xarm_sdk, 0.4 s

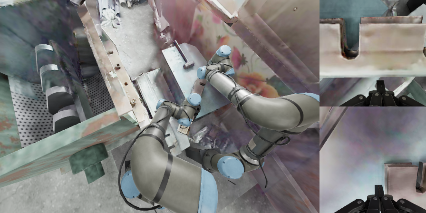R 690 -364 52, 4 -6 -100, -86 50 -6, 1. L 405 -120 11, 0 -3 -100, -86 51 -2, 0. Camera 219 144 895, 26 -9 -96, -12 -99 6
right.set_servo_cartesian([689.8, -364.5, 51.9, -176.3, -2.1, -120.2])
right.set_gripper_position(7)
left.set_servo_cartesian([405.0, -120.4, 10.7, -178.8, -1.5, -120.6])
left.set_gripper_position(0)

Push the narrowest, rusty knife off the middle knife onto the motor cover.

right.set_servo_cartesian([693.7, -312.0, 54.0, -175.8, -1.8, -119.1])
right.set_gripper_position(408)
left.set_servo_cartesian([350.4, -87.5, 11.4, -186.1, -1.5, -118.7])
left.set_gripper_position(1)
